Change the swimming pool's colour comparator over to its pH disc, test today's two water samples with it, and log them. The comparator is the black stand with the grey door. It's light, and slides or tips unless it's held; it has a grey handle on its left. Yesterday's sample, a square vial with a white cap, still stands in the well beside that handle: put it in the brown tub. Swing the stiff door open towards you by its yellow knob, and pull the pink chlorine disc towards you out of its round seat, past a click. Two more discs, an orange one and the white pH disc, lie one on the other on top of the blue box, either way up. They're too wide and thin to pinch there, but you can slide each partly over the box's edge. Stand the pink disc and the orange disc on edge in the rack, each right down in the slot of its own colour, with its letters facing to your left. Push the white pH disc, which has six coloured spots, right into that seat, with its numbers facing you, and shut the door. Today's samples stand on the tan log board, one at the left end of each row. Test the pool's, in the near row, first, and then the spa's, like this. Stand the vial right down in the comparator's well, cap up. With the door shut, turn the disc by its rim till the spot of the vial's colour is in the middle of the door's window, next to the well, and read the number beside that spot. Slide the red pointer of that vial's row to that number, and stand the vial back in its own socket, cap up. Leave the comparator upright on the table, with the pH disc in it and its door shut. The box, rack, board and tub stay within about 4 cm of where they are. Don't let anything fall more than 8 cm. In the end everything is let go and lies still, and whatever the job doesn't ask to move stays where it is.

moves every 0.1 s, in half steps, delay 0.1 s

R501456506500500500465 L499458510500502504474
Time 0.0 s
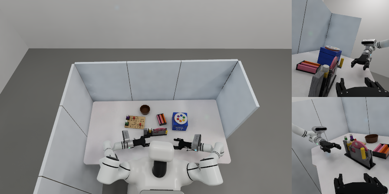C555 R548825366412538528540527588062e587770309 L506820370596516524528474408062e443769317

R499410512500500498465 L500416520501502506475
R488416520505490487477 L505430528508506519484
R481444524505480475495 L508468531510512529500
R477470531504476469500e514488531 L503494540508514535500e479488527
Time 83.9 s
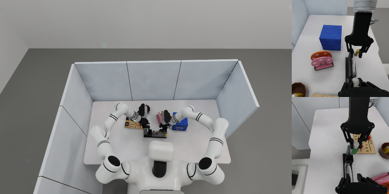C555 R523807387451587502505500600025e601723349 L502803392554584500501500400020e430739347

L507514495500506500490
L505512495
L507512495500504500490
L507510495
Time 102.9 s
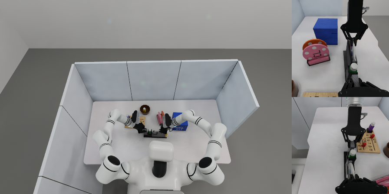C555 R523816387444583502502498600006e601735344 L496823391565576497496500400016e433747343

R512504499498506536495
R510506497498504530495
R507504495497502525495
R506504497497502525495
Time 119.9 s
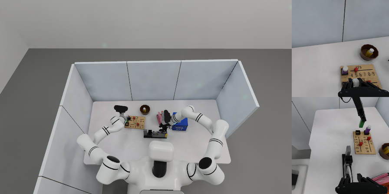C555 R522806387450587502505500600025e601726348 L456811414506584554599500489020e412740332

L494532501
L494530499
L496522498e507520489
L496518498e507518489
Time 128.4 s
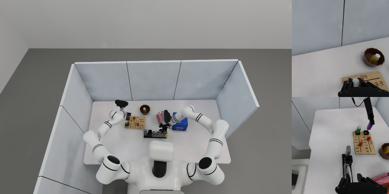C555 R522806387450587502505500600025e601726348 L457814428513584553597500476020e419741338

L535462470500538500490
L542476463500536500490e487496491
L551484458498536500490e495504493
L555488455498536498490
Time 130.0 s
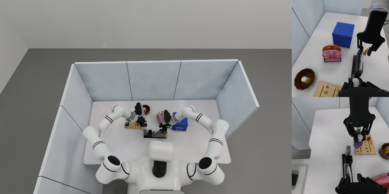C555 R522806387450587502505500600025e601726348 L498801396553584511518501402020e421735344

L533504472498524500490
L522510481498516500490
L515516488498510498490e518516502
L509520491498506498490e514518498
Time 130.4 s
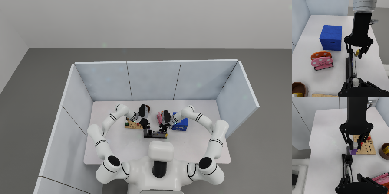C555 R522806387450587502505500600025e601726348 L503803391554584502503501400020e426735347

L509516493
L507514493500504500490
L505512495
L505512495500504500490
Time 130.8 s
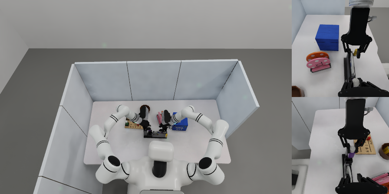C555 R522806387450587502505500600025e601726348 L504806389555584500499500400020e428738347

L506512497
L504508498
hold
hold
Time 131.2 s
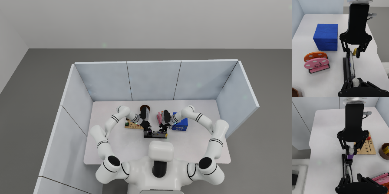C555 R522806387450587502505500600025e601726348 L505808389555584499498500400020e429739347

hold
L502506500
L502512500
L502514498
L502514498
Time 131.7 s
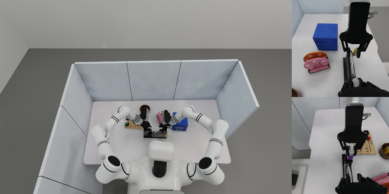C555 R522806387450587502505500600025e601726348 L505809389555584499498500400020e430739346

L502514498
L500514500
L500514500
L500516500
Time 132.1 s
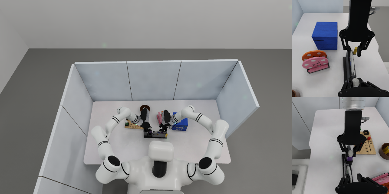C555 R522806387450587502505500600025e601726348 L506812389555584499498500400020e430740346

L500510500
L500510500
L500512500
L500514498
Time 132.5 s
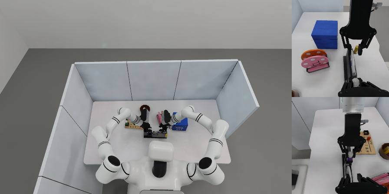C555 R522806387450587502505500600025e601726348 L505814389555584499498500400020e431741346

L500514498
L500514500
L500510500
L500510500
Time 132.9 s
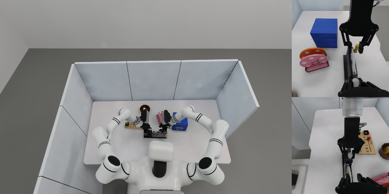C555 R522806387450587502505500600025e601726348 L505817389555584499498500400020e431743345

L500512500
L500516498
L500516498
L500516500
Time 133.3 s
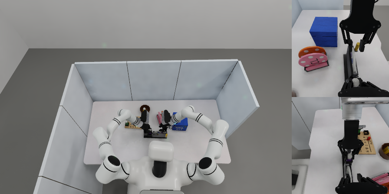C555 R522806387450587502505500600025e601726348 L505819389555584499498500400020e432743345

L500510500
hold
hold
hold
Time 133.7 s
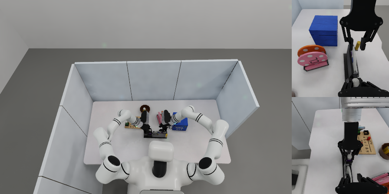C555 R522806387450587502505500600025e601727347 L505821389555584499498500400020e433744345

hold
R504504500502498514495 L500500498500502500515
R508510499501498526495 L500500498500502500515
R518520496498502530500 L480506500499500492513
R511518495498502530500 L462508503498500484500
R511520495497502529500 L450512502496496484500
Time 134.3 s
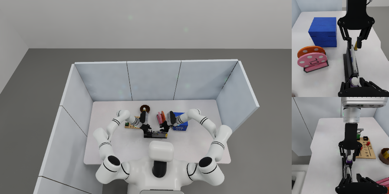C555 R524808387436577502502498600021e605734342 L504821389558581498495501400033e432745344

R507522493497502525500 L458508501496496486500
R505522493496502521500 L468506502497498488500
R499512494497500510500 L482502502497498492500
R498512496 L496498500
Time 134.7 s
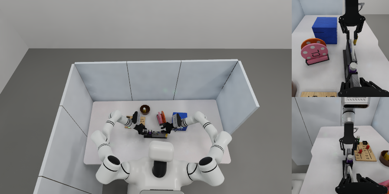C555 R526812387425566502502499600021e606742337 L495824389565576498497500400033e430747341

R498512498 L504494500
R498514500500500502500 L502496500
R498514500 L502496500
R498512498 L502496500
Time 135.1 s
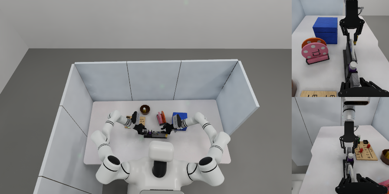C555 R526815387425566502502500600021e604744337 L495824389565576498497500400033e430747342

R500510498 L502496500
R500510500
R500510500
R498504500
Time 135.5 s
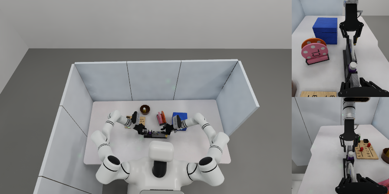C555 R526817386424566502502500600021e603745337 L495823389565576498497500400033e430747341

hold
hold
hold
hold
R498500500500500502479 L500500500500500500466
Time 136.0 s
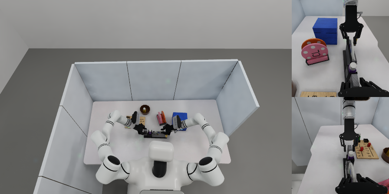C555 R526817386424565502502500600021e603745337 L496823389566575498497500400033e430747341

R500500500500500502479 L500500500500500500466
R500500498500500500490 L500500500500500500479
R500500500500500500495 L500500500500500500485
R502500500500500500495 L500500500500500500485
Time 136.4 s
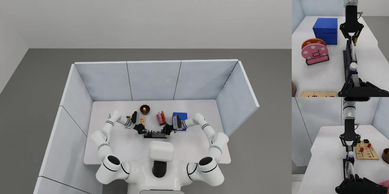C555 R525817386424565502502500600006e603745337 L496823389566575498497500400016e430747341

R502500500500502500495 L500500500500500500485
R496498500500500484495
R492496503500500466495
R491496505503496457495
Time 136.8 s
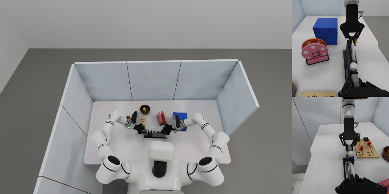C555 R525817386429570502504502600006e603743338 L496823389566575498497500400016e430747341

R491496505503496459495
R489498505503496459495
R489498505503496459495
R489498505503496459495
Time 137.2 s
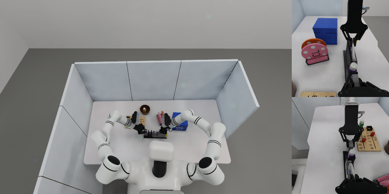C555 R522817386452588501504502600006e597732347 L496823389566575498497500400016e430747341

R486500504501496460495
R486502504501496462495
R488502503502496466495
R490502501501496474495
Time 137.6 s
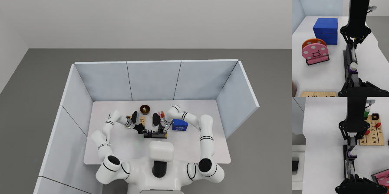C555 R520818386478597500504501600006e580724355 L496823389566575498497500400016e430747341

R492502501501498476495e420498502
R492504501501498472495
R492506501501498472495
R494502501500498484495
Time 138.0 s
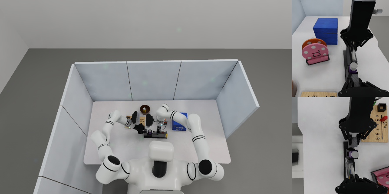C555 R519818387496600500503501600006e564722355 L496823389566575498497500400016e430747341

hold
hold
hold
hold
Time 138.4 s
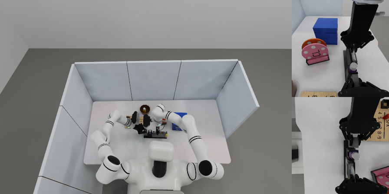C555 R518819386501600499503501600006e557722354 L496823389566575498497500400016e430747341

R500500502502500500514
R500500502502500500513
R500500502500500500510
hold
